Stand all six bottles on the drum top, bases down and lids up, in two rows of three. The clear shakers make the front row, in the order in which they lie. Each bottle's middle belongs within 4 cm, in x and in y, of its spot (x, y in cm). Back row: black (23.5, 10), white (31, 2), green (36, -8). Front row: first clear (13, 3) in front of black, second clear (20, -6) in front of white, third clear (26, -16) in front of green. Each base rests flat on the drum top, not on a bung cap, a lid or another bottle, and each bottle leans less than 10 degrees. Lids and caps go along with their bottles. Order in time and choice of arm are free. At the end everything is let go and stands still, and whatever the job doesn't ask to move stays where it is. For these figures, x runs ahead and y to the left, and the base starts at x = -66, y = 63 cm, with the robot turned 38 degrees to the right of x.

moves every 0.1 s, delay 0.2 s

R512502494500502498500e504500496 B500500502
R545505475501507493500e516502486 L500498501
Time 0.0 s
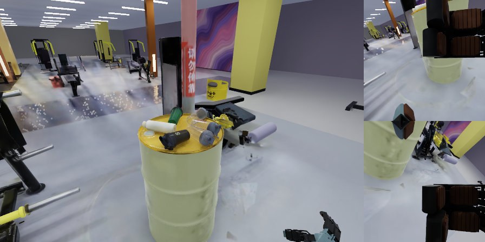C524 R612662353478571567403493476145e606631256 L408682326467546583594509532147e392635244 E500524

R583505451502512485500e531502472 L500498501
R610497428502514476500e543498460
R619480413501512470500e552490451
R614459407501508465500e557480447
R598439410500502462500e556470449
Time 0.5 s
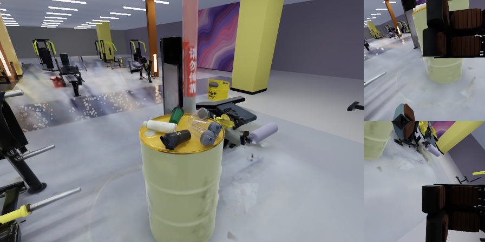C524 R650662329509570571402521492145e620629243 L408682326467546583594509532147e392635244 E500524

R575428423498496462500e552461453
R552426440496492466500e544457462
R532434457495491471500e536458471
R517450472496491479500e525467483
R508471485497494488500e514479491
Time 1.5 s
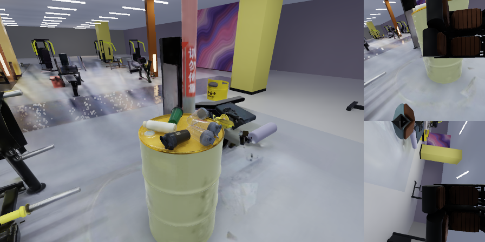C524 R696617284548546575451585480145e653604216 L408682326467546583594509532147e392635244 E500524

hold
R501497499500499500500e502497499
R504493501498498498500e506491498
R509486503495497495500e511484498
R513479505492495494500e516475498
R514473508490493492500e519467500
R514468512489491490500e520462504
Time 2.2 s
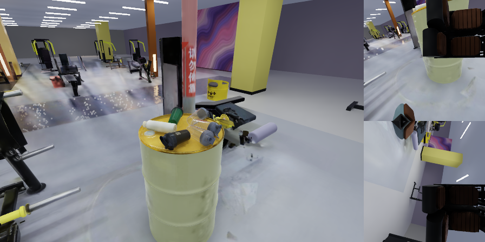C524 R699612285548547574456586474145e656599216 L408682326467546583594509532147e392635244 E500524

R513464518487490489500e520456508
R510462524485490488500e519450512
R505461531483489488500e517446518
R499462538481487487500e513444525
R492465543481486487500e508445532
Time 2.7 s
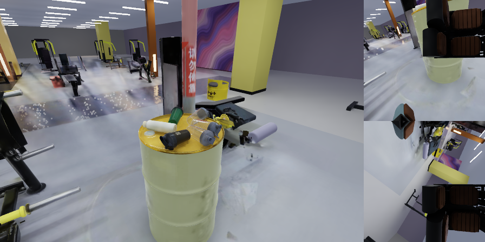C524 R705594295545556569480582446145e666576221 L408682326467546583594509532147e392635244 E500524

R485470548481487487500e502447538
R477477552480486487500e497449543
R469484554479486488500e491455548
R463495555479486489500e485462548
R459496552482487489500e481468550
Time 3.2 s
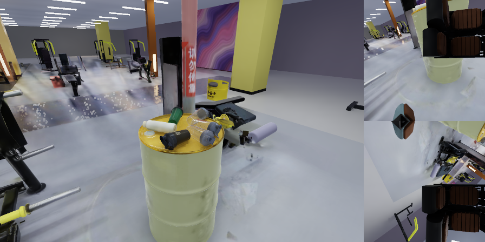C524 R697579320543570556515556419145e668548241 L408682326467546583594509532147e392635244 E500525

R455507549482487489500e476474551
R453511544483488490500e475481548
R454516539485489492500e474487543
R456517532487490493500e475493538
R461518525489491494500e476495532
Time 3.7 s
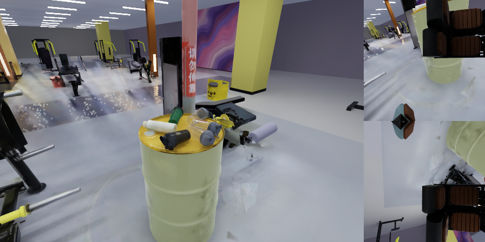C524 R674582346546579541543521412144e656533266 L408682326467546583594509532147e392635244 E500524

R467516518491493495500e480498525
R476513513494495496500e485498518
R485507507496497498500e492500510
R495502502e497500503
hold
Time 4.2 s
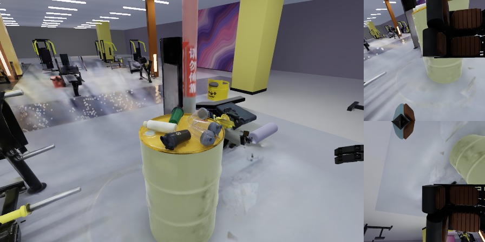C524 R656590357549580533555501417144e646531281 L408682326467546583594509532147e392635244 E500524

hold
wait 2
R501500501e501502500
R506500504501502501500e503505501
R513501507502504500500e504508501
R519501509501505499500e506512501
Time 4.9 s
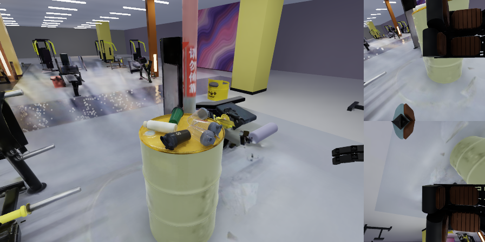C524 R656590358549581533555500417144e646532281 L408682326467546583594509532147e392635244 E500524

R523500510502507500500e508516501
R527500511503507500500e510519500
R529500510502507499500e512523500
R529498510503507499500e511522498
R527496508503506499500e512524496
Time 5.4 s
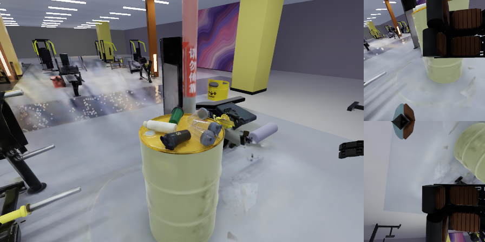C524 R667590363553579530545504411144e649540282 L408682326467546583594509532147e392635244 E500524

R524495506504505498500e512523493
R519495504503504498500e512521491
R512495501502502498500e512522489
R505495499e511521489
R498496497501498499500e510521489
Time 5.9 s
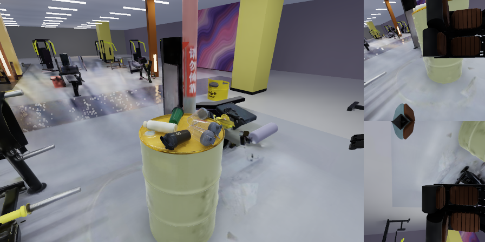C524 R679587368557577530536509407144e656552279 L408682326467546583594509532147e392635244 E500524

R490498496500496499500e510519487
R483501494498495499500e510515484
R478503492498494499500e510513482
R474506489497493499500e509511483
R472508487496493500500e507508485
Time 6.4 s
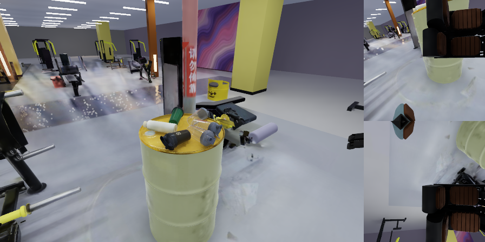C524 R673585366555577533542509410144e661562272 L408682326467546583594509532147e392635244 E500524

R473508487495493500500e505505488
R476509487495494500500e504503491
R479508489496495500500e503502492
R485507491496496500500e502501495
R491503495498497500500e501500498
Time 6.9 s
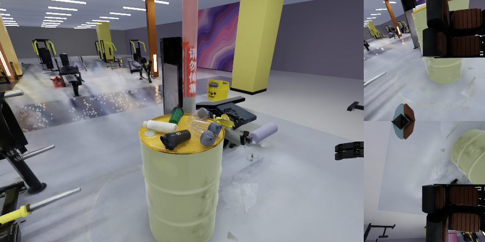C524 R658590359550580533553503415144e665566265 L408682326467546583594509532147e392635244 E500524

R497501498e501500498
hold
hold
hold
hold
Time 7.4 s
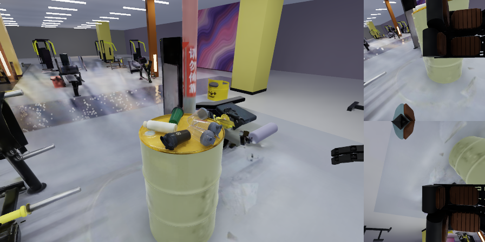C524 R655591358548581533555501417144e665566265 L408682326467546583594509532147e392635244 E500524

B505499503
B510499508
B515498511
B518498513
B519498515
B519498515
B519498515
B519497515
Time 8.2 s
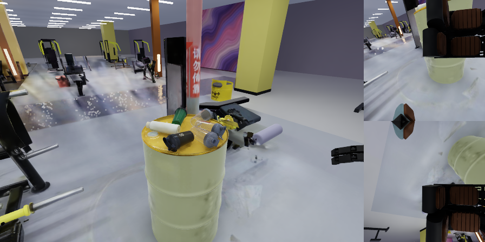C524 R654590360548581533556501417144e665565267 L408681327467546582594509533147e392635245 E500524

B519497515
B519497515
B519497515
B519497515
B519497515
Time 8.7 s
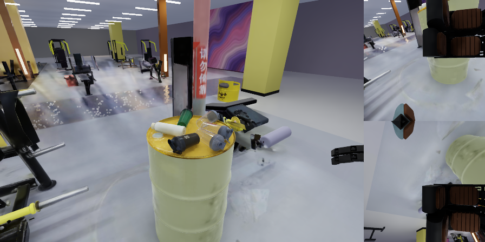C525 R654594357549581532554501416144e663569263 L407684328469546583595509531147e389638247 E500524

B519498515
B519498515
B519498515
B519497515
B519497515
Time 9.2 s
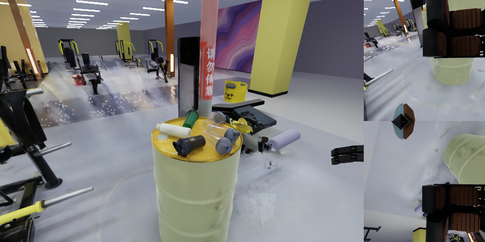C525 R654590361548581533556501417144e665565267 L408681327467546582594509533147e392634245 E500524

B519497515
B519498515
B519498515
B519498515
B519498515
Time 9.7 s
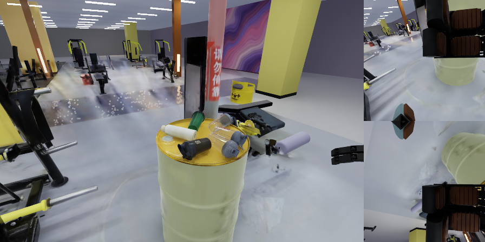C524 R653590362548581533556501417144e664565268 L407680327466546582594509533147e391634245 E500524

B519498515
B520498515
B520498515
B520498515
B519499515
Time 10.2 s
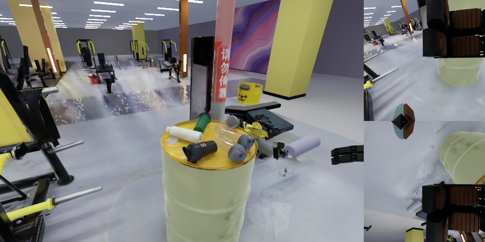C525 R651590357549581533555501417144e661564264 L404680326468546583594509532147e388634245 E500524

B519499515
B519499515
B519499515
B519499515
B519499515
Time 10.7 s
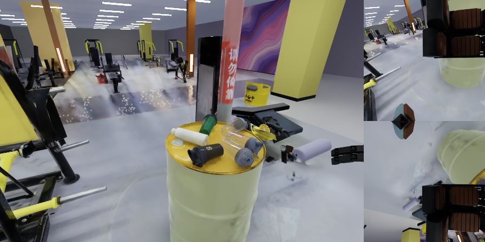C524 R655591360548581533555501417144e665566267 L408682329468546583594509532147e392635247 E500524

B519499515
B519498515
B519498515
B519498515
B520499515
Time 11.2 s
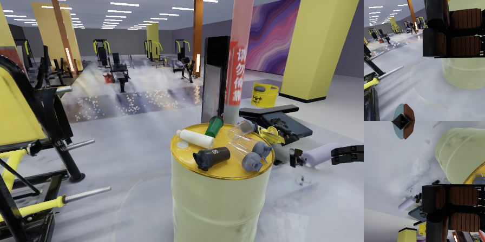C524 R654591359549581533555501416144e663566265 L407682329468546583595509532147e390635247 E500524

B520499515
B520499515
B519499515
B519499515
B519498515
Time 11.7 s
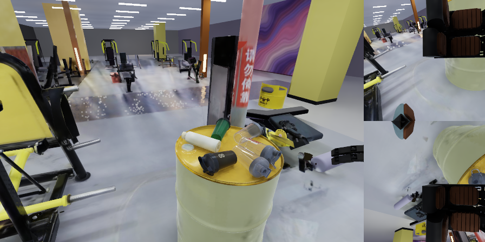C524 R655590361549581533555501417144e665565267 L408681330468546583594509532147e391634249 E500524

B519498515
B519498515
B519499515
B519499515
B519499515
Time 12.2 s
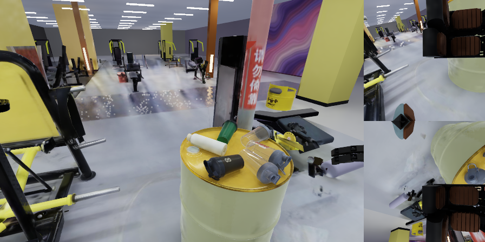C524 R655591359548581533555501417144e665566266 L408682328467546583594509532147e392636246 E500524

B520499515
B520498515
B520498515
B519498515
B519499515
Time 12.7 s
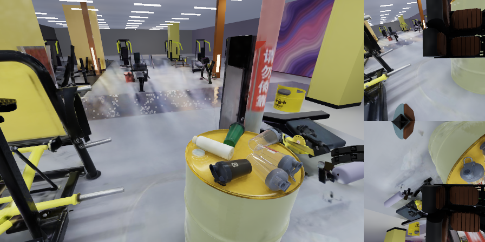C524 R653590360549581533555501417144e663565266 L407681329468546583594509532147e390635247 E500524

B519499515
B519499515
B519498515
B519498515
B519498515
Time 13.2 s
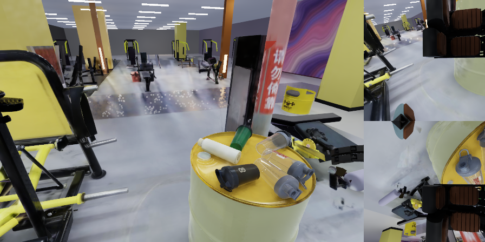C524 R655589359548581533556501417144e665564266 L408679327467546583594509532147e392633245 E500524

B520498515
B520499515
B520499515
B519499515
B519498515
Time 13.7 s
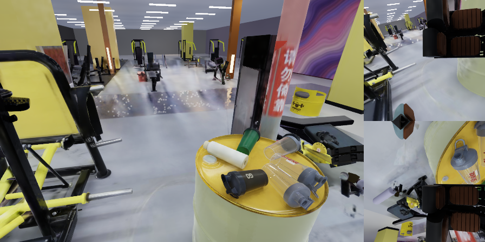C524 R651586360548581533556501417144e662560267 L405676327467546582594509533147e389630245 E500524

B519498515
B519498515
B519498515
B519498515
B519498515
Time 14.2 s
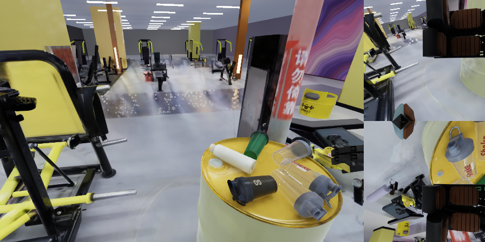C525 R656589354549581532555501416144e666563260 L410679324468546583595509531147e392633243 E500524

B520499515
B520499515
B520499515
B519498515
B519498515
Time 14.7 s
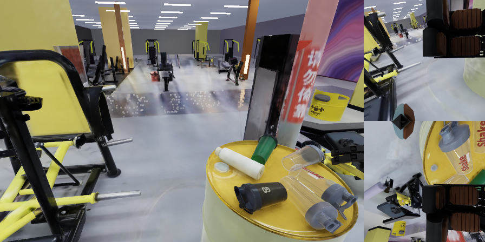C524 R656593361548581533555501417144e666568268 L409683330468546583594509532147e392637248 E500524

B519498515
B519498515
B519498515
B519498514
B520498515
